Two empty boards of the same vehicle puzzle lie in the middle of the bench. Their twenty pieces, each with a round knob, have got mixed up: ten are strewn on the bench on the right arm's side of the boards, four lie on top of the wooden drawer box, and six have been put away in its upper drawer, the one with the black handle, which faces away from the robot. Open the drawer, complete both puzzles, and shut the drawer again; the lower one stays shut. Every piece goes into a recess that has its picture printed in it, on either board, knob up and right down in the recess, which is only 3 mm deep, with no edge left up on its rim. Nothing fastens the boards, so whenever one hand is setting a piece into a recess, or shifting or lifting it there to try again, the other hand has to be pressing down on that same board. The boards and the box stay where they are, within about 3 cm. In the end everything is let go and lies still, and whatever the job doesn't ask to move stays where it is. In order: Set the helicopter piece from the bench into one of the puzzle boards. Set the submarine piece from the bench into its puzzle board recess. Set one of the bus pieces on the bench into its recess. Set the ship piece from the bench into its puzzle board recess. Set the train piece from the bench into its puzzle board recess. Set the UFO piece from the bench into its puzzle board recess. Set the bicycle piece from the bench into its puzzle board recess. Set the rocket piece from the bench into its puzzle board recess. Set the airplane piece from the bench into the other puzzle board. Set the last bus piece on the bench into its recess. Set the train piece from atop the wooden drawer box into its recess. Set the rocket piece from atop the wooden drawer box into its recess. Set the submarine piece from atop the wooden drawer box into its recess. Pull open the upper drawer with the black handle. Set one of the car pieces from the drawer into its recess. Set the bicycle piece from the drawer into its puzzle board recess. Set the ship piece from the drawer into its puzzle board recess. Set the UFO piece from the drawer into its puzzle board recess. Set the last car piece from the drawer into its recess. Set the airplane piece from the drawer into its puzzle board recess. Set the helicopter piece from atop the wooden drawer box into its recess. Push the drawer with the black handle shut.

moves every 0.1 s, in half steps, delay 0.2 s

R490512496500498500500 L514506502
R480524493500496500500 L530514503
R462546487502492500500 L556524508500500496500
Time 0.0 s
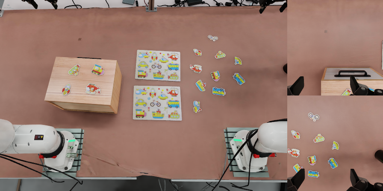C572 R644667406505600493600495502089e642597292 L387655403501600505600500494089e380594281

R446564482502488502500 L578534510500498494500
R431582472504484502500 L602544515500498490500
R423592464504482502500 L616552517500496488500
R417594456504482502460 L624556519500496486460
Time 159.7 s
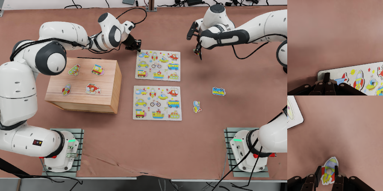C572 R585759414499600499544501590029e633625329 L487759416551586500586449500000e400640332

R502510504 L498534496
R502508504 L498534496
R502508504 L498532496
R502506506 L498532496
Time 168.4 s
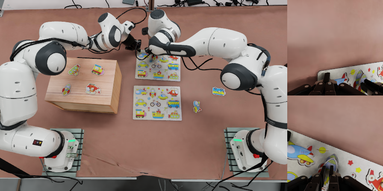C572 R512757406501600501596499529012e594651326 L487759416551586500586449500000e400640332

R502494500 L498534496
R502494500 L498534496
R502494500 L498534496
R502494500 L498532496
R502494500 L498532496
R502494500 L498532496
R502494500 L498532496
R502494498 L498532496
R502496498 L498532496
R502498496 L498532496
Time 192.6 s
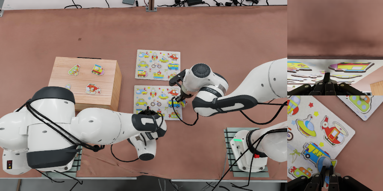C572 R549746325498600499578502563012e621597283 L501759315501562578400501501000e437617265

R413490536502462496490 L500556494492500504500
R423490536504466496490 L500556494492500504500
R417490538504464496490 L500556494492500504500
R413492540504462496490 L500556494492500504500
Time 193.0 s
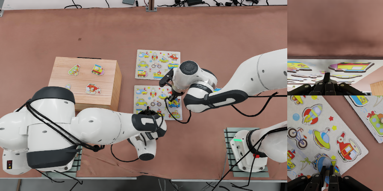C572 R539746327498600498567502574012e617600290 L501759315501562578400501501000e437617265

R423492538504466496490 L500556494492500504500
R419492542504466496490 L500558494492500504500
R415492544506462496490 L500558494492500504500
R425490542506466496490 L500558494492500504500
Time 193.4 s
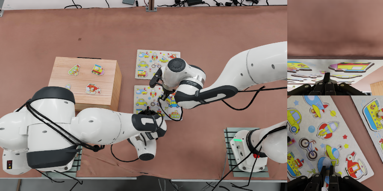C572 R526746330499600497551503586012e611605296 L501759315501562578400501501000e437617265

R417490542506466498490 L500558494492500504500
R413490546506462496490 L500558494492500504500
R423490544506468496490 L500556494492500504500
R417490546506466496490 L500556494492500504500
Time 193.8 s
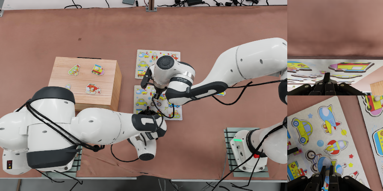C572 R515746333498600497534503594012e606610302 L501759315501562578400501501000e437617265

R413492548506462496490 L500556494492500504500
R423492546508468496490 L500556494492500504500
R419498546508466498490 L500556494492500504500
R421502546508466498490 L500558494492500504500
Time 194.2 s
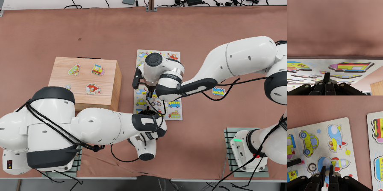C572 R503746336499600497517503598012e601617306 L501759315501562578400501501000e437617265

R425504546508468496490 L500558494492500504500
R437512544508472496490 L500558494492500504500
R449516541508476496490 L500558494492500504500
R463518539508480496490 L500558494492500504500
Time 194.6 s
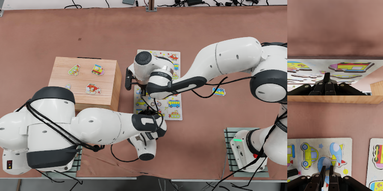C572 R493748338498600497501503600012e595624309 L501759315501562578400501501000e437617265

R475512535508486496490 L500556494492500504500
R483508534508490496490 L500556494492500504500
R489504532510492496490 L500556494492500504500
R493502532510492496490 L500556494492500504500
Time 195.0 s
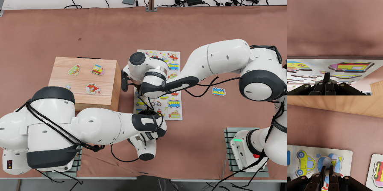C572 R489752339498600496493504600012e591630312 L501759315501562578400501501000e437617265

R495502530510494496490 L500556494492500504500
R495502530510496496490 L500556494492500504500
R497502530510498496490 L500558494492500504500
R495496530510498496490 L500558494492500504500
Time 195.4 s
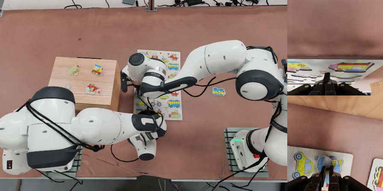C572 R488755339498600495490505599012e590632313 L501759315501562578400501501000e437617265

R495492532512498496490 L500558494492500504500
R495488532512498496490 L500558494492500504500
R497486532512498496490 L500558494492500504500
R499486532512498496490 L500558494492500504500
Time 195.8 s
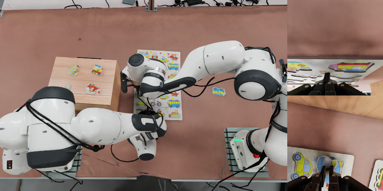C572 R488756339499600495489505599012e590633313 L501759315501562578400501501000e437617265

R499488532510498496490 L500558494492500504500
R499488532510500496490 L500556494492500504500
R499488532510500496490 L500556494492500504500
R499488532510500496490 L500556494492500504500
R499488530510500496490 L500556494492500504500
R501486530510500496490 L500556494492500504500
R501488526510500496490 L500556494492500504500
R501490522508500496490 L500556494492500504500
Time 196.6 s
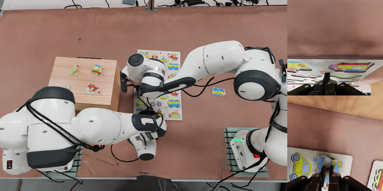C572 R487756341499600496489504599012e590634313 L501759315501562578400501501000e437617265

R501492520508500496490 L500558494492500504500
R501490518508500496490 L500558494492500504500
R501492518508500496490 L500558494492500504500
R501492518508500496490 L500558494492500504500
R501490520508500496490 L500558494492500504500
R501490520508500496490 L500558494492500504500
R501490520508500496490 L500558494492500504500
R501492520508500496490 L500556494492500504500
R501492518508500496490 L500556494492500504500
R502492516506502498490 L500556494492500504500
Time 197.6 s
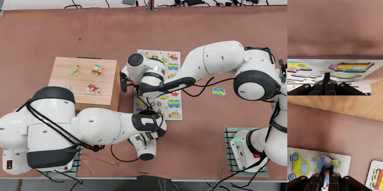C572 R487756341499600497488503599012e590634313 L501759315501562578400501501000e437617265

R502492512 L500556494492500504500
R502494512 L500556494492500504500
R502494512 L500556494492500504500
R502494512 L500558494492500504500
R502494512 L500558494492500504500
R502494510 L500558494492500504500
R502494508 L500558494492500504500
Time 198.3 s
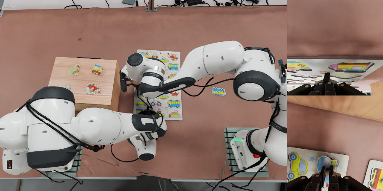C572 R487755342499600498488502599012e589634313 L501759315501562578400501501000e437617265

R502494506 L500556494492500504500
R502494504 L500556494492500504500
R502494504 L500556494492500504500
R502496502 L500556494492500504500
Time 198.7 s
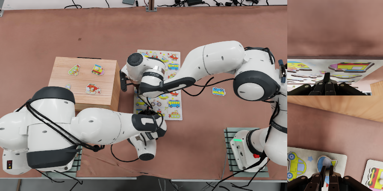C572 R487755343499600499488501599012e589634313 L501759315501562578400501501000e437617265

R502496502 L500556494492500504500
R502496502 L500556494492500504500
R502496502 L500556494492500504500
R502496502 L500558494492500504500
R502496500 L500558494492500504500
R508504500 L500558494492500504500
R512510498 L500558494492500504500
R512512498 L500556494492500504500
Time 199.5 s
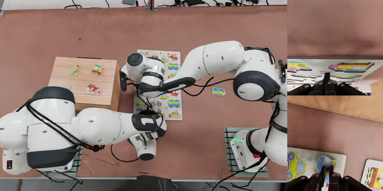C572 R487755343499600499488500599012e589634312 L501759315501562578400501501000e437617265

R512516496 L500556494492500504500
R508520494 L500556494492500504500
R506518494 L500556494492500504500
R504516494 L500556494492500504500
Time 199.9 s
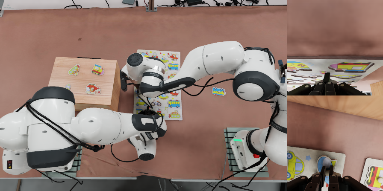C572 R488756344500600500489500599012e589634313 L501759315501562578400501501000e437617265

R502512494 L500556494492500504500
R502510496 L500556494492500504500
R500508496 L500556494492500504500
R500508496 L500556494492500504500
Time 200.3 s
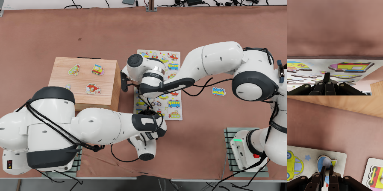C572 R489758344501600500489500599012e589635313 L501759315501562578400501501000e437617265

R500508496 L500558494492500504500
R500508496 L500558494492500504500
R500510496 L500558494492500504500
R500508496 L500558494492500504500
R500508496 L500558492492500504500
R500504498 L500558494492500504500
L500556494492500504500
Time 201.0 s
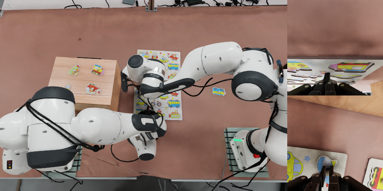C572 R489759343501600500489500599012e589635313 L501759315501562578400501501000e437617265

R500504498 L500556494492500504500
R500504498 L500556494492500504500
R500506498 L500556494492500504500
R500506498 L500556494492500504500
R500506498 L500556494492500504500
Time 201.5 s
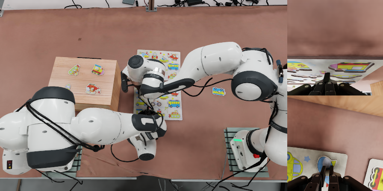C572 R489759343500600500489500599012e589635313 L501759315501562578400501501000e437617265

R500506498 L500556494492500504500
R500504498 L500556494492500504500
L500556494492500504500
L500556494492500504500
